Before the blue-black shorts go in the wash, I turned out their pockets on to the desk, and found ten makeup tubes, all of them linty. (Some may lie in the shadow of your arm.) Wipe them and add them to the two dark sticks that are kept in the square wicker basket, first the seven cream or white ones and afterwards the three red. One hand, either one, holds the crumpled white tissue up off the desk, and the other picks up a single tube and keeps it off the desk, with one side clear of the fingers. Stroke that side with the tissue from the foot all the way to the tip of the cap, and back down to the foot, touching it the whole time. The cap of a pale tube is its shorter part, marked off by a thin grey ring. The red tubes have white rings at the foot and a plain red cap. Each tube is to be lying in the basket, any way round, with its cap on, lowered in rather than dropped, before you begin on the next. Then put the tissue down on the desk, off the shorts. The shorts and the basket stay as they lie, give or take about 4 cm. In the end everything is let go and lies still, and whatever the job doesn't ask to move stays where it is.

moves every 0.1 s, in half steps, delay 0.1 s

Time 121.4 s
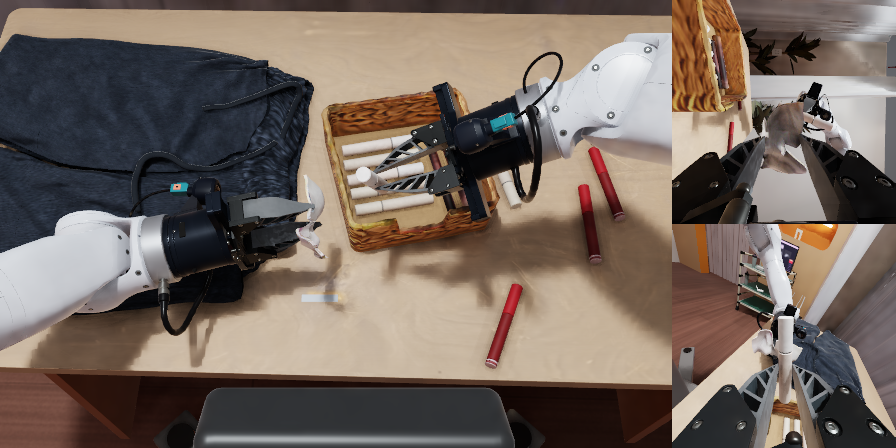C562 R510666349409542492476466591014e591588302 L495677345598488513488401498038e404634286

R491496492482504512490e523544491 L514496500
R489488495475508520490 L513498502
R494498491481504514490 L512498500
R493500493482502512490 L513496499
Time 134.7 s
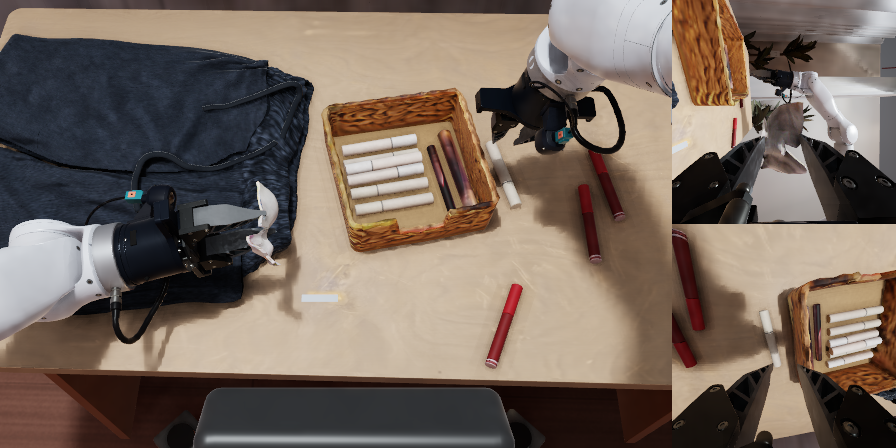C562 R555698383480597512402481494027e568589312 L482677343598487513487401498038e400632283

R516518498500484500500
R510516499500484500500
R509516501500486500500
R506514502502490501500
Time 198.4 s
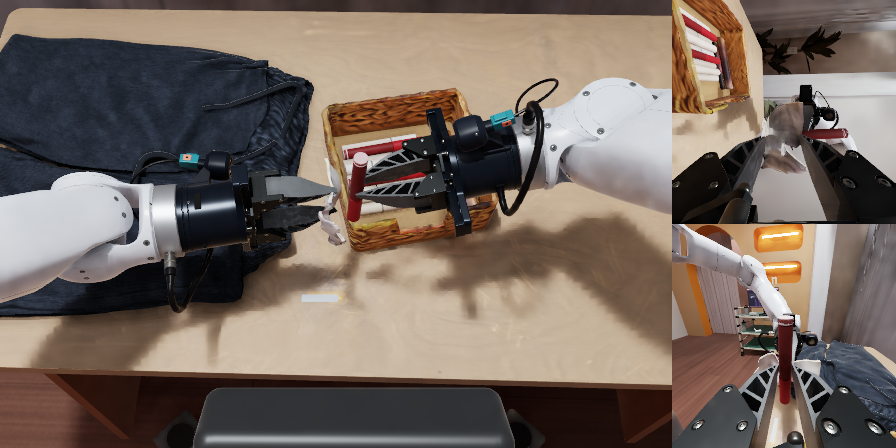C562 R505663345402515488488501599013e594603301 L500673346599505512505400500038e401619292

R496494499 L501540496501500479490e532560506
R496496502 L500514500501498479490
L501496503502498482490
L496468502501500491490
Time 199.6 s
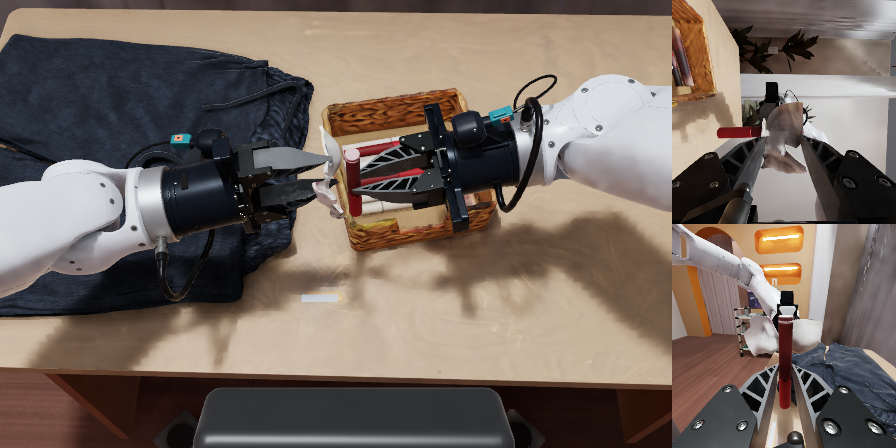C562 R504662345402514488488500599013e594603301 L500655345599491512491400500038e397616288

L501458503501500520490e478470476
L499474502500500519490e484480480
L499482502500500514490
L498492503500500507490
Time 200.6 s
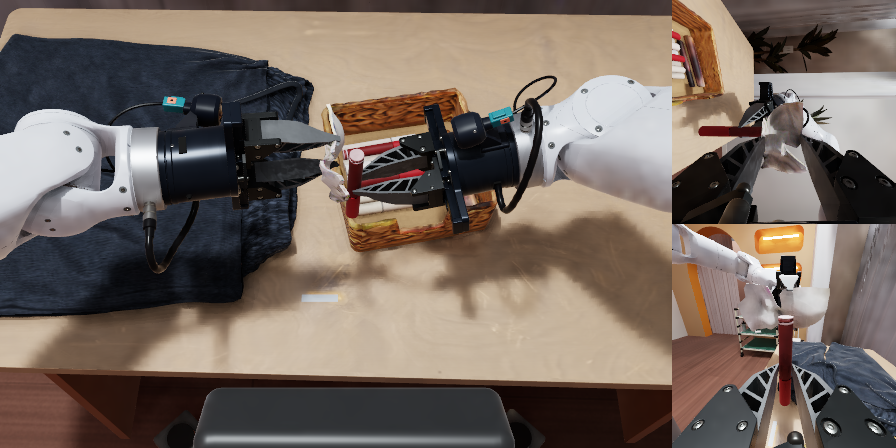C562 R504662345402514488487500599013e594603301 L501647345599509512509400501038e392608283

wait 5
R521500511502500489490 L486500496
R540502523504502479490 L472500491
R542496542510504471490 L464504489502504508490
R537498553510504466490 L464506489505508515490
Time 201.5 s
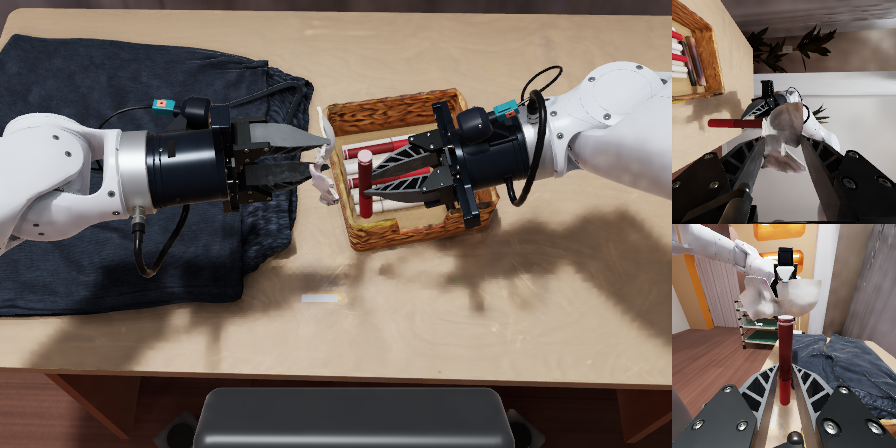C562 R508664347404525487487501599013e594600301 L498647343599510511510400501038e391608281

R526494560511502464490 L468508491508508517490
R520496561511502464490 L469516492509508520490
R513496561511500464490 L472522491509510520490
R510498561510500463490 L477526492509510520490
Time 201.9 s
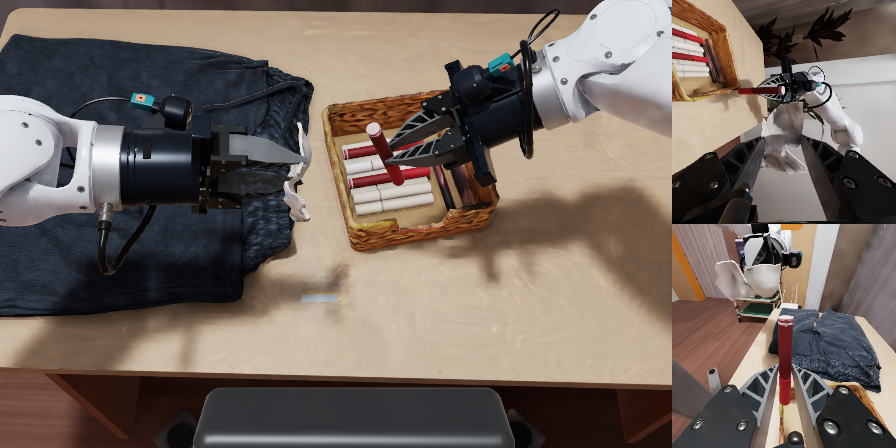C562 R513665356412546490488498599013e591592302 L493649340598520505520402496038e389606278

R507504559510502463490 L478530493507510522490
R506510557511502464490e456484519 L481530492507510522490
R505520551511500464490e455492521 L483532494509510520490
R502526549510500466490 L486532493509510520490
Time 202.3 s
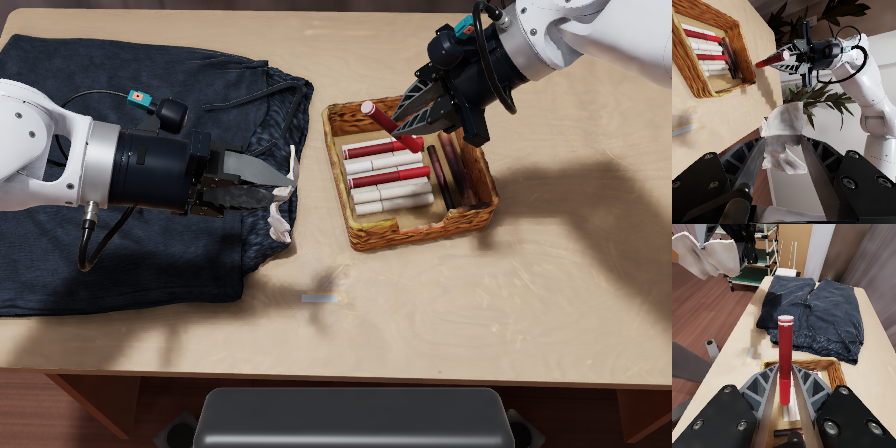C562 R516668368430572494488496599013e581586307 L489656337593536498535407486038e389604278

R501536539509500465490 L488534492507510522490
R503542533509500465490 L489534491507512522490
R501544527509500465490 L490532489507512522490e507480514
R501548524509502465490 L490532489509512520490e509478515
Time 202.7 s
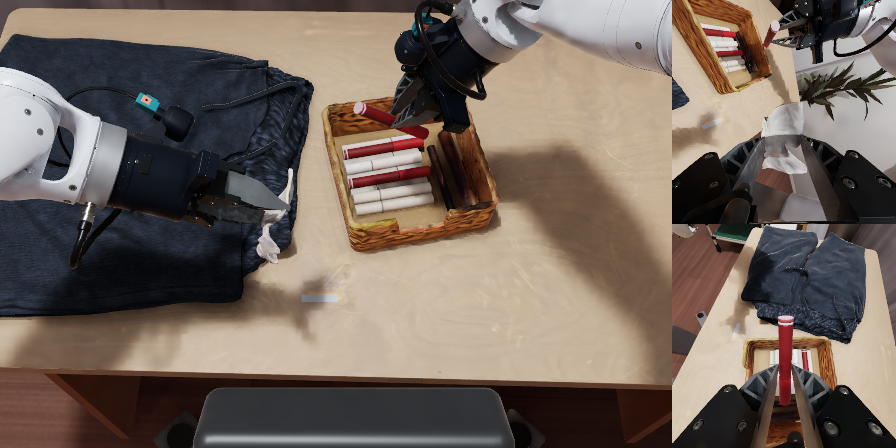C562 R517677375451587499487493599013e570586311 L486663335587550494547415478038e390603280

R500550519509500465490 L489534491509512520490
R500550514507500464490 L489534491507512522490
R500550512507500464490 L490534489507512522490
R498552511509500465490 L490530489509512520490
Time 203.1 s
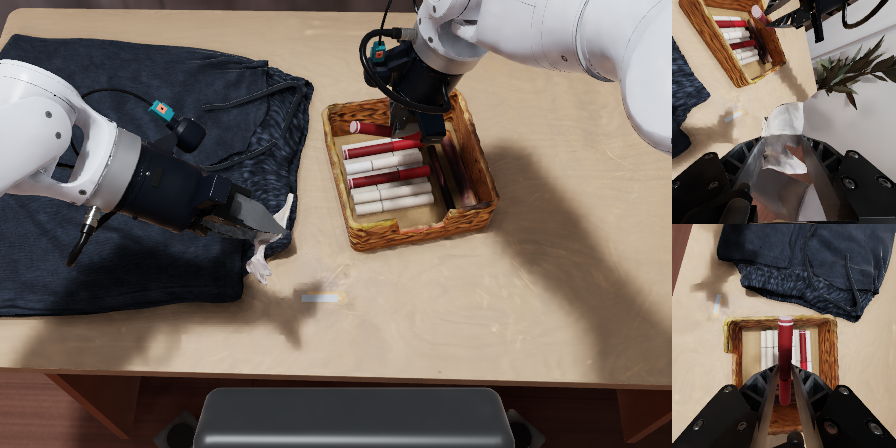C562 R517686379473596504486492599013e560587313 L484669334579561490556423469038e391600282

R496550509509500465490 L490530489507512522490
R496548507507498464490 L492526490507512522490e512474518
R494542506507498467490 L494522491507510519490e514470519
R495538504506500473490 L492520495506510516490
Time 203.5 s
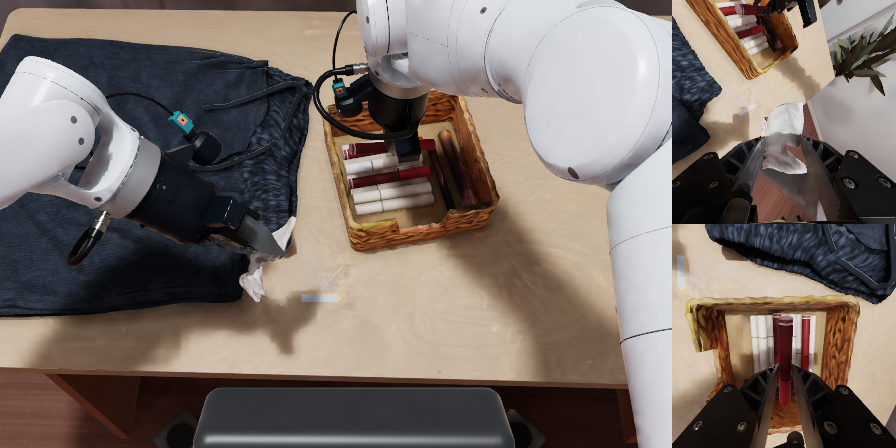C562 R518698380502599510484490598013e546592315 L482675331567573488564435459038e393598285

R495522504504500486490 L494512498503506509490
R498518503 L497506501
R503516507
R503514507 Le507476507
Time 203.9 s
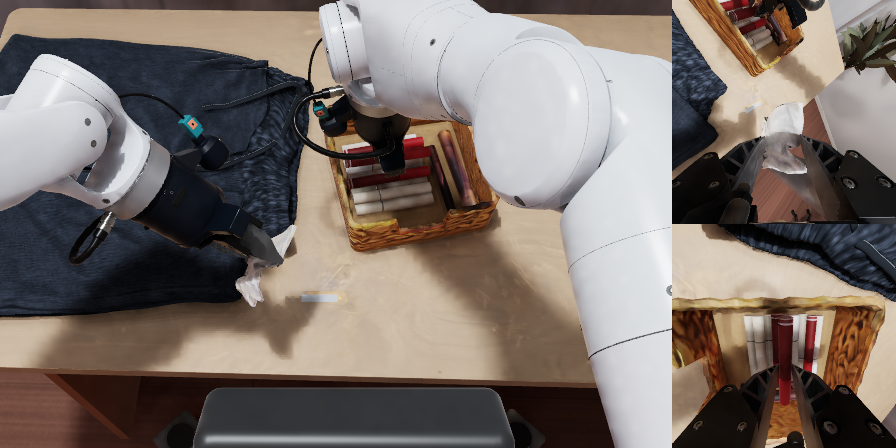C562 R517703381511599512483490598013e540597315 L482677331562577487566439456038e395595287

R501512506 Le509472508
R501512506 L494500501
R501512506
R501512506
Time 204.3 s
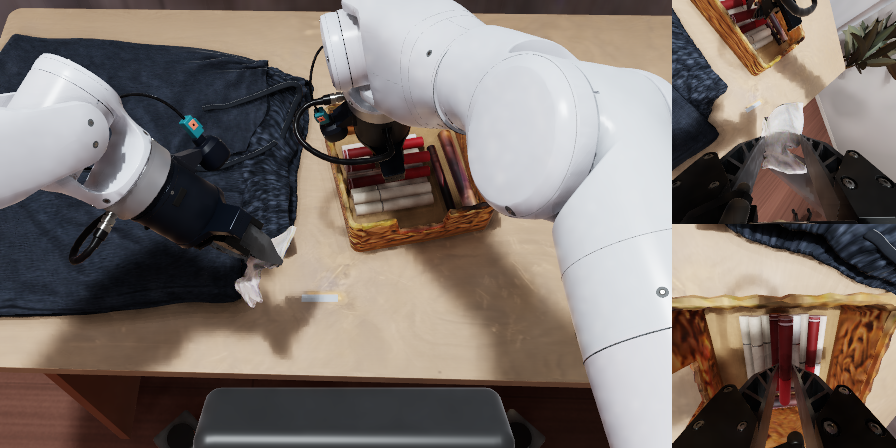C562 R517706381511599512483490598013e539601315 L482677331562578487566440455038e396593287

R501514506
R501508503 Le510474507
Le510476507
R502498504
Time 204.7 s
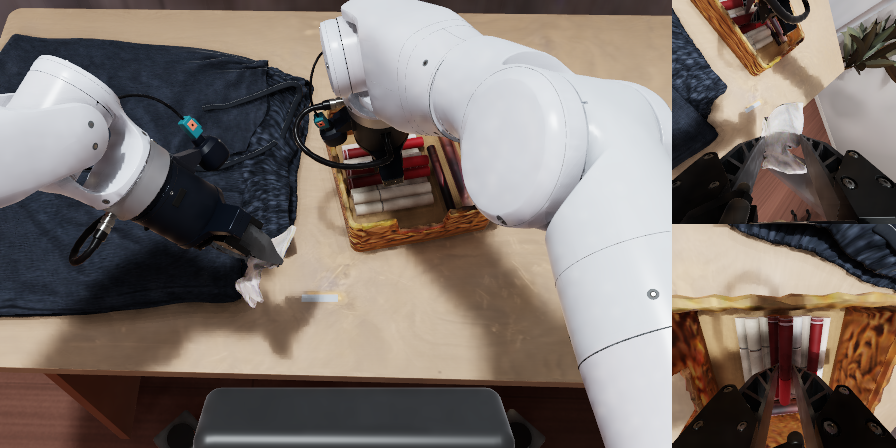C562 R517708381511599512483490598013e538603315 L482677331562577487566440456038e396591288

R502498504
R501498506
R502498504
hold
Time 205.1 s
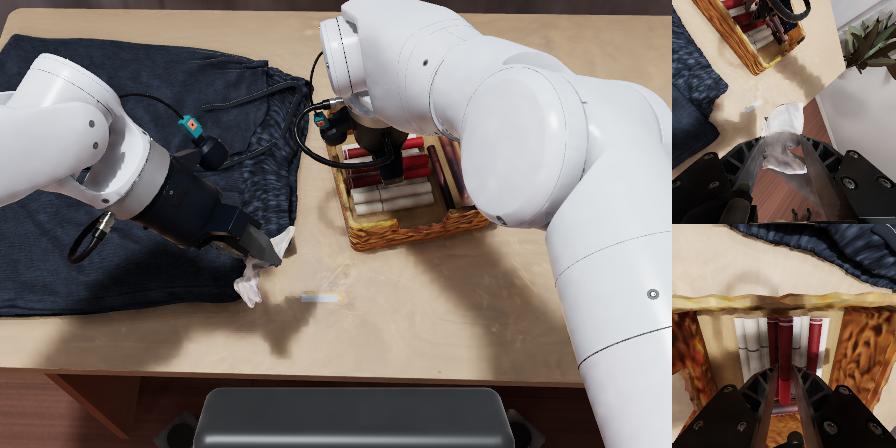C562 R517708381511599513483489598013e538603315 L481677331562578487566440456038e396590288

hold
hold
hold
hold
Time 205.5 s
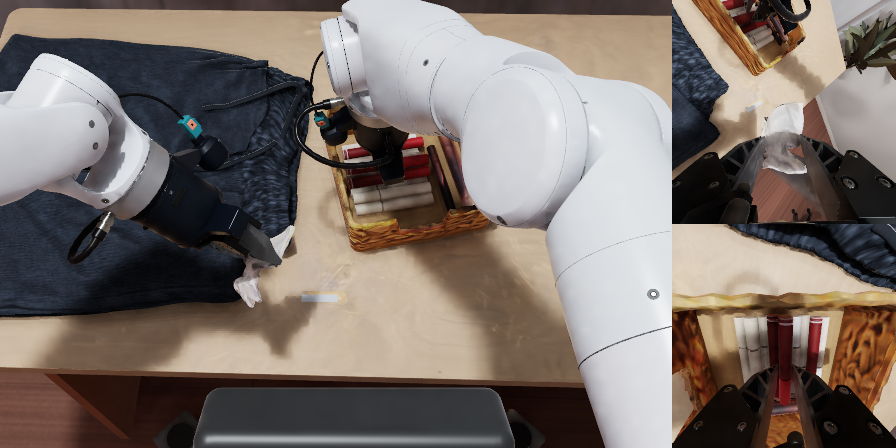C562 R517708381511599513483489598013e538603315 L481677331562578487566440456038e397590288

R500500500500500500514
R500500500500500500509
R500500500500500500505
hold
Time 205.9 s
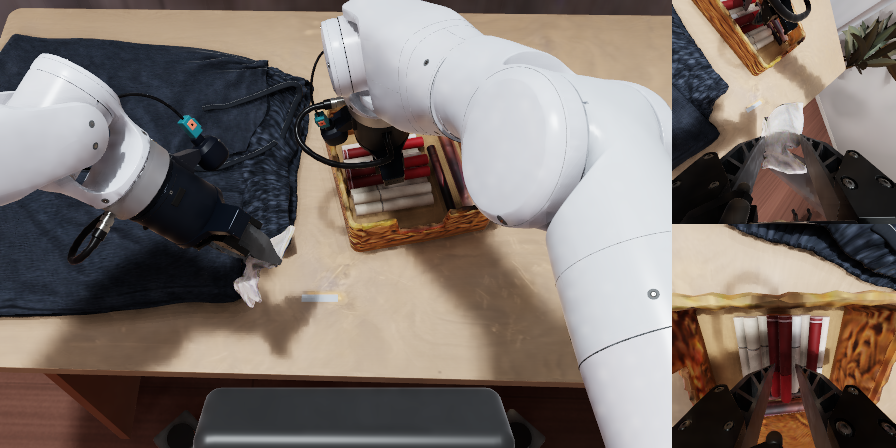C562 R517708381511599513483489598022e538603315 L481677331562578487566440456038e397590288

hold
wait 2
R502476501
R504452501
R511432502
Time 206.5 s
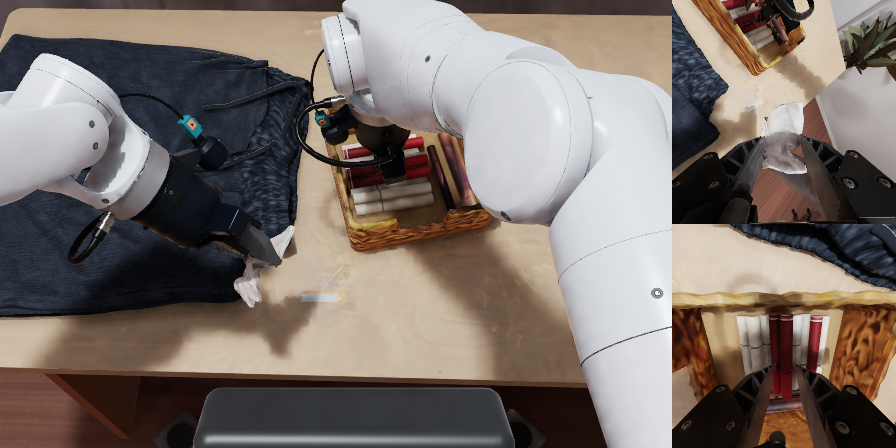C562 R518706381511599512482490598021e539600315 L481677331562578487566440456038e397590288

R514426500
R516432501 Le508482505
R525436498 L511516502504502505490e524478523
R536438492501500503500 L519534503506506513490
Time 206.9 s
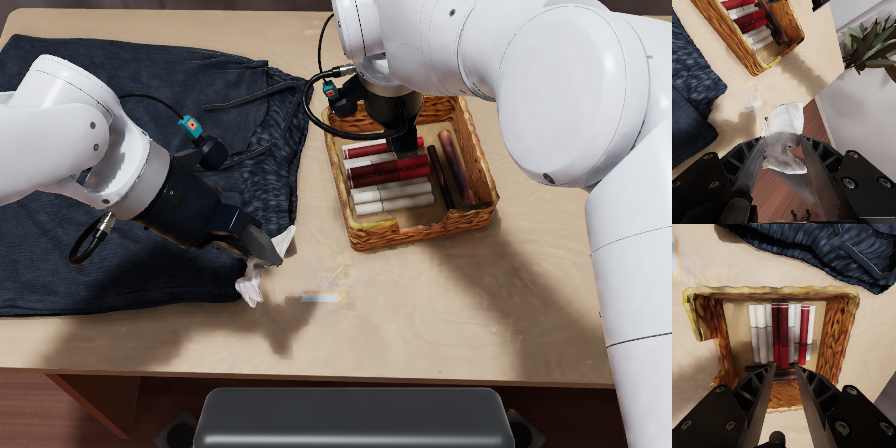C562 R521693381511599512482490598021e543588314 L482678331562578488567440455038e398588290

R536442492501500506500 L524536499502508511490
R543446490500500507500 L529546503505510515490
R549450487502500508500 L533556507509512520490
R535468494 L526534500506510513490
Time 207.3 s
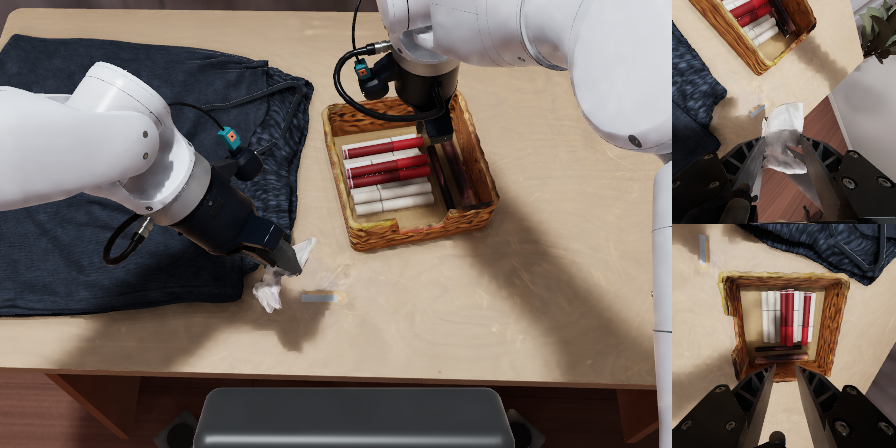C562 R528682378507599512482489598021e551577311 L487686332552585488570450449038e406587297

R533476493501502506500e544480488 L519534503506508513490
R535476487500500507500e550480485 L521546509509510520490
R538472489501500510500 L523548501509514523490
R532474492501500510500 L518544502509514523490
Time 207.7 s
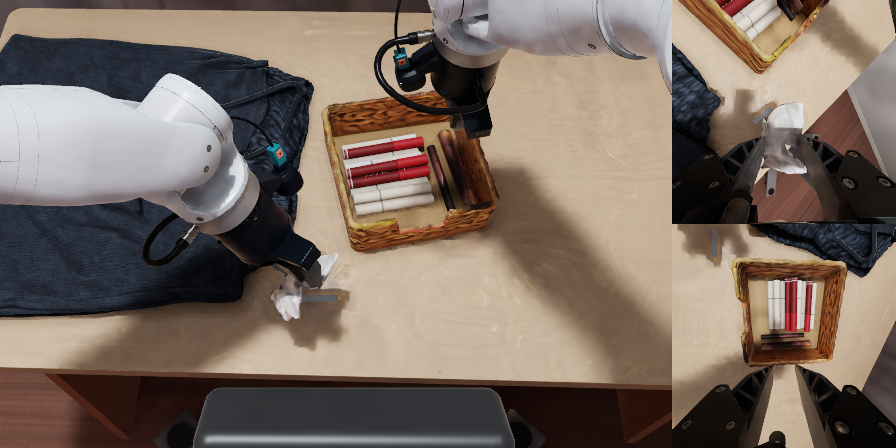C562 R536677376503599513482488598021e560572308 L491695333540591489572462441038e415588305

R528480494500500507500 L512540503509514523490
R525484495500500507500 L511538502509514523490
R514490497 L506534499509514523490
R507496500 L501532498509514523490
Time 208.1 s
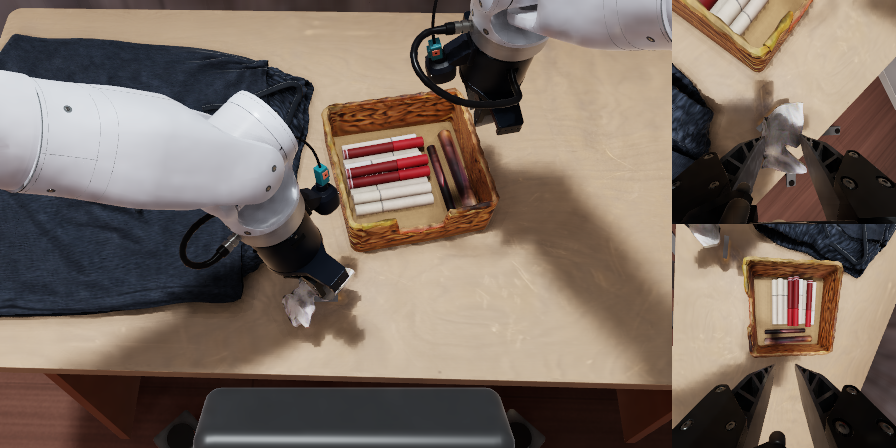C562 R541673375497599513483487598021e567569306 L494703333523597493570478432038e427589311

L497530501509514523490
L497526501508514524490
L497516501505508515490
L497514501505506510490
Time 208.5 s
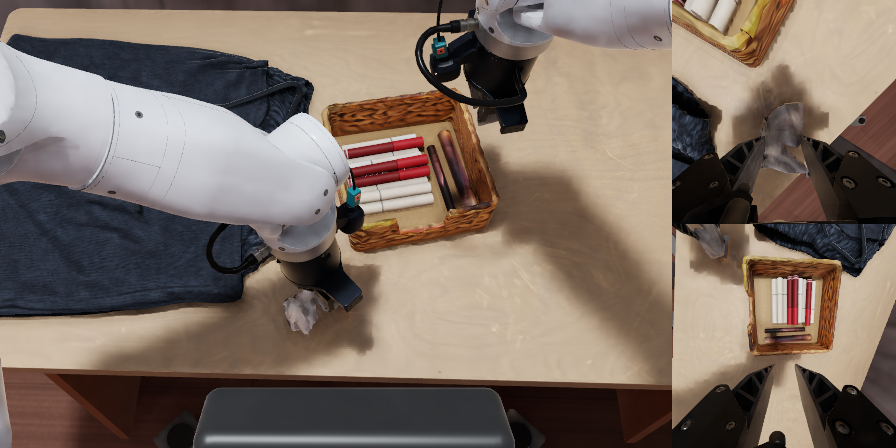C562 R541673375497599513483487598021e567569305 L494708333507600497566493425038e437590314

L492516505507506514490e542492506
L498512499505506510490e540492505
L497510505504504505490
L494514506
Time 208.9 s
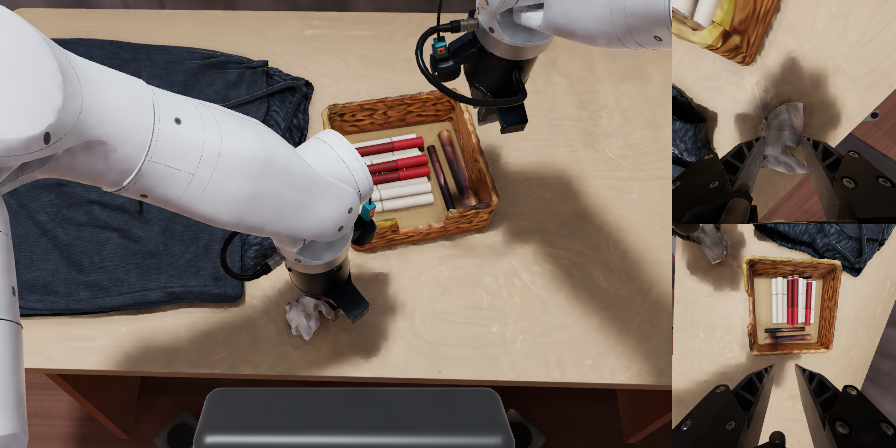C562 R541673375497599513483487598021e567569305 L494710333501600500563499422038e443589315

L495510504
L496510502
L496512502
L496508502
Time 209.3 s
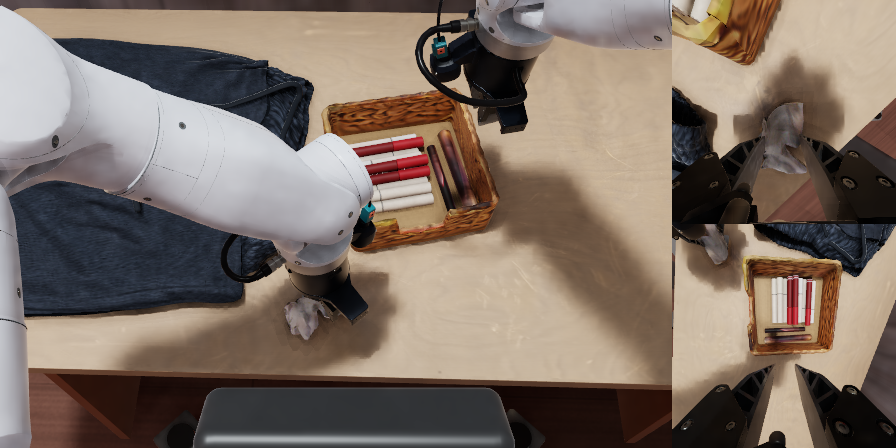C562 R541673375497599513483487598021e567569305 L494712333500600500562500422038e444590316

L496504502
L496504502
L494502501
L494502501
L494502501
L496502499
L497502501
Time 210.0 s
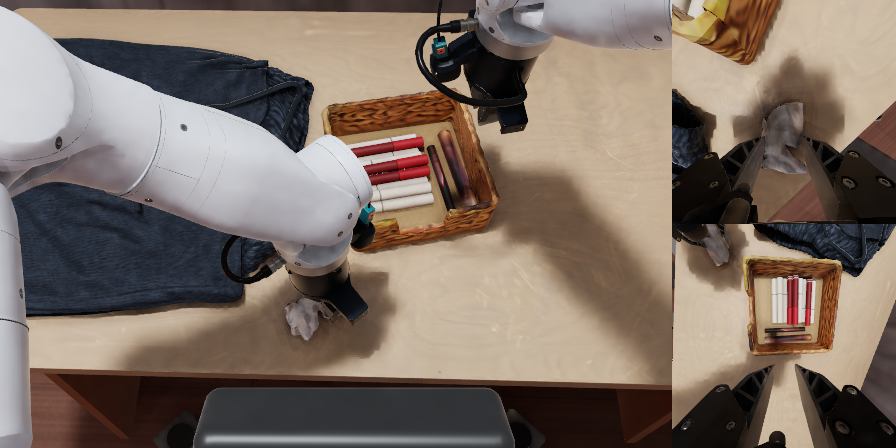C562 R541673375497599513483487598021e567569305 L494713333500600500563500422038e444591316

L497502501499500502534
L497502501499498502534
L497502501500498500528
L499500502500500500508
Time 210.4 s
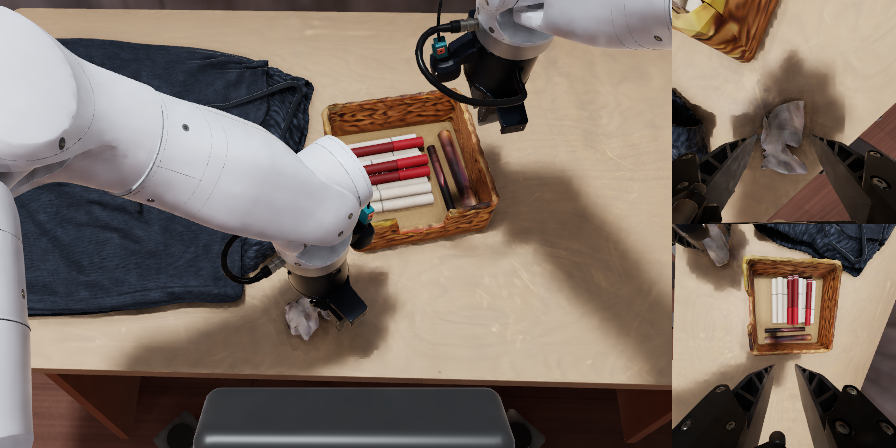C562 R541673375497599513483487598021e567569305 L493713333500600500563500422067e444591316

hold
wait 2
L500478500
L500456500
L503430502
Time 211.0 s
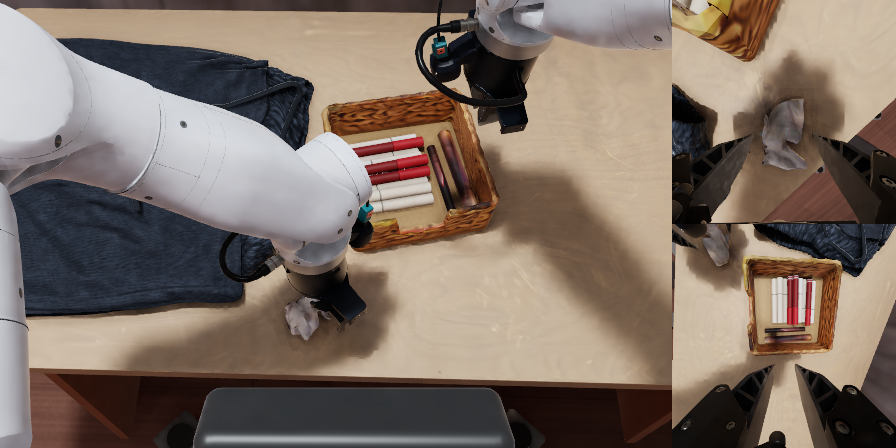C562 R541673375497599513483487598021e567569305 L493712333499600500563500422071e444590316

L501414503
L498410503
L494412501
L494428498
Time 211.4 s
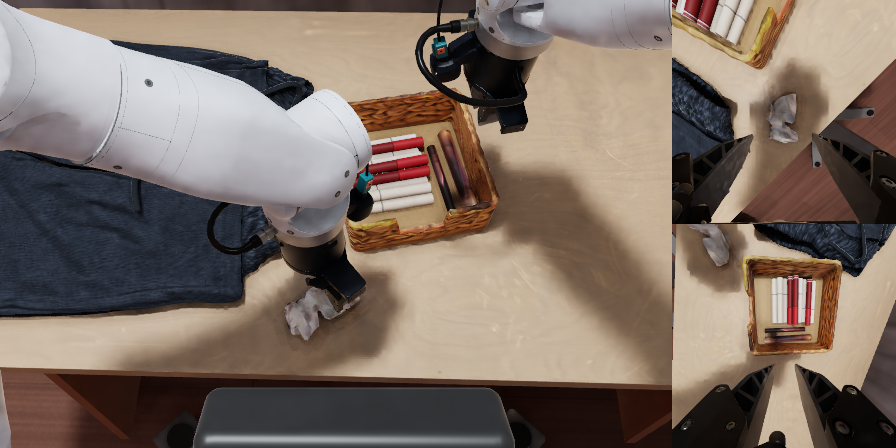C562 R541673375497599513483487598021e567569305 L492697333499600499563500422071e440579312

L494440501e498444475
L496456499e507450478
L494464501
L497482498
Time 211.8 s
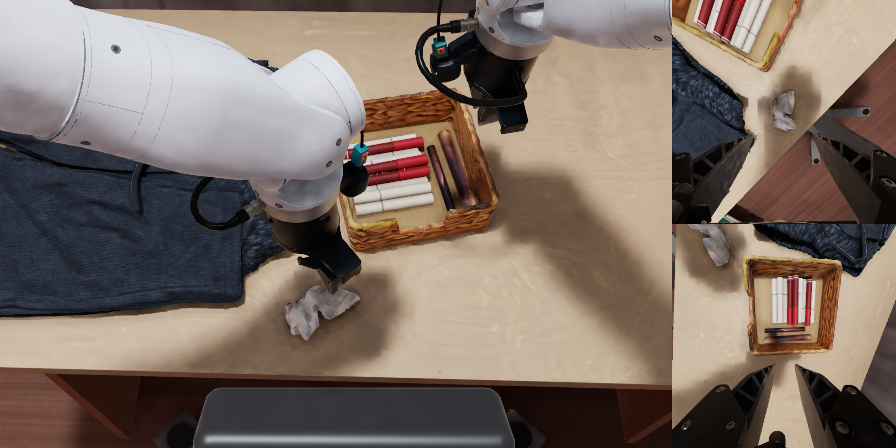C562 R541673375497599513483487598021e567569305 L491684333500600500563500423071e439568307

L498494499
hold
hold
hold
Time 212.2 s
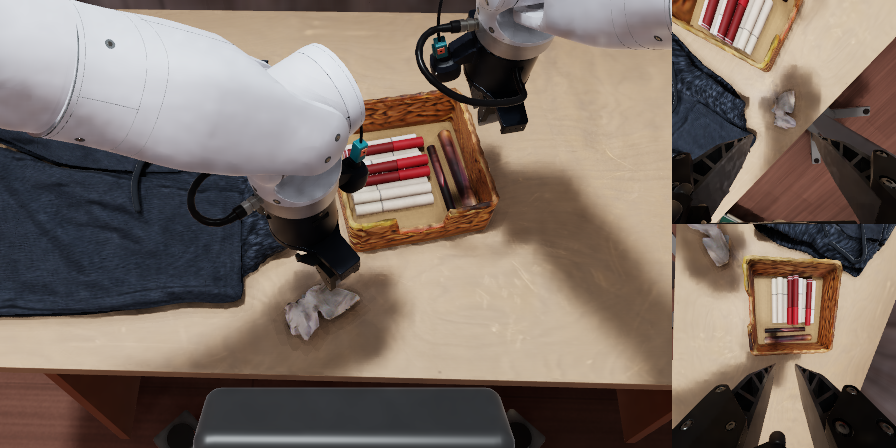C562 R541673375497599513483487598021e567569305 L491682333500600500563500422071e439567306

hold
hold
hold
hold
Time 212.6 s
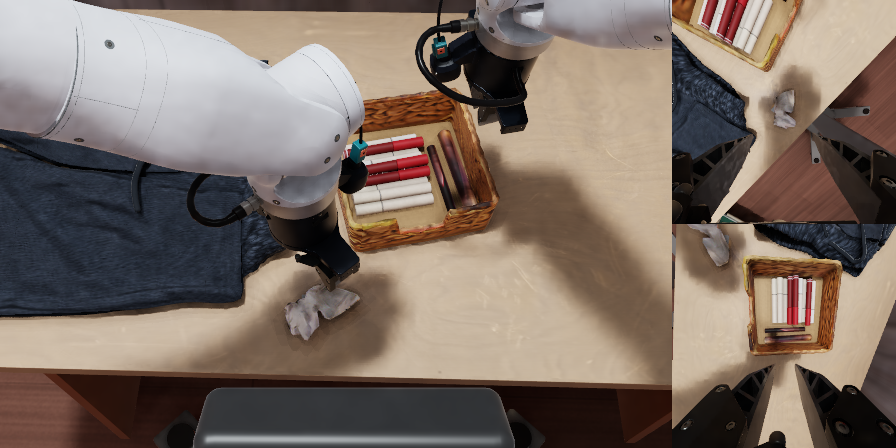C562 R541673375497599513483487598021e567569305 L491682332500600500563500422071e439567306

hold
hold
hold
hold
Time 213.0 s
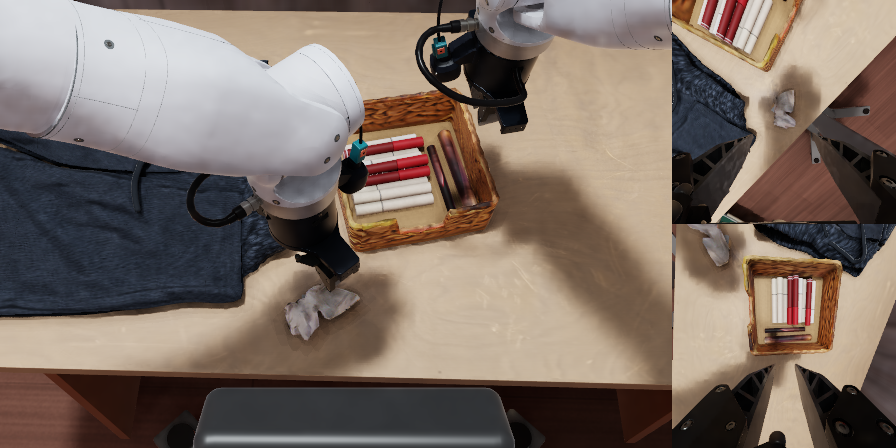C562 R541673375497599513483487598021e567569305 L491682332500600500563500422071e439567306

hold
hold
hold
hold
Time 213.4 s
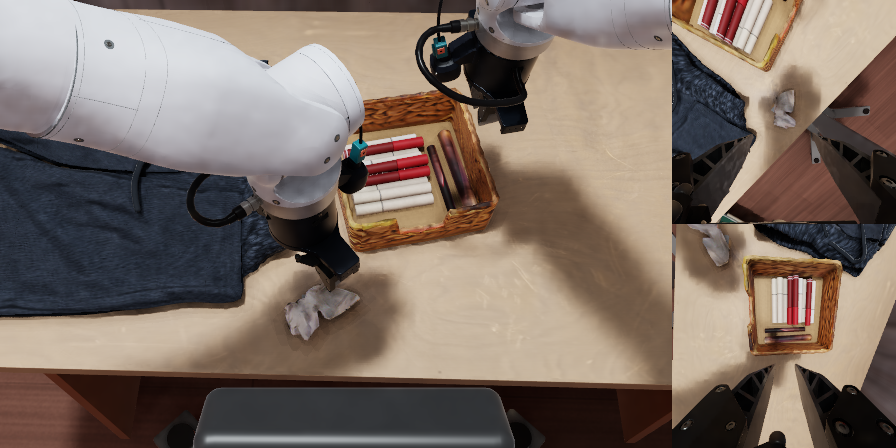C562 R541673375497599513483487598021e567569305 L491682332500600500563500422071e439567306

done
